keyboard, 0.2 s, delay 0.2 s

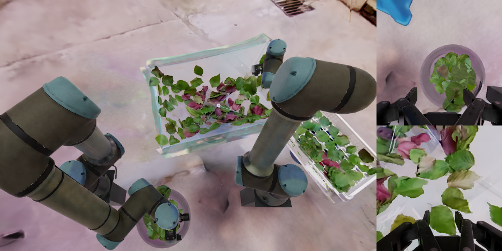R 447 903 735, 20 96 19, -2 -19 98, 52. L -53 991 34, 0 100 0, -100 0 -7, 85. Camera 1363, 1 89 45, 100 -2 0

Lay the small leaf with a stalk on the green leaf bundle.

R> d1 f4
